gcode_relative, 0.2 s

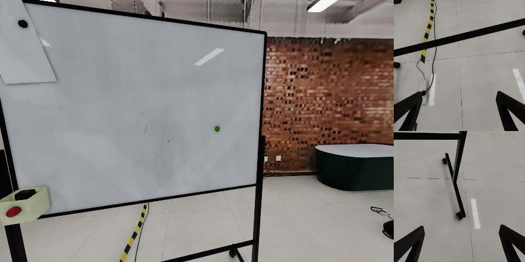R 595 -306 568, 78 -11 -62, -1 -99 16, 89. L 603 281 581, 80 7 -60, 0 -99 -12, 89. Base. Camera 135 59 1333, 99 0 -16, 0 -100 0

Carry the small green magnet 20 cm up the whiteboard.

M100 (base) 10.3 0.0 0.0
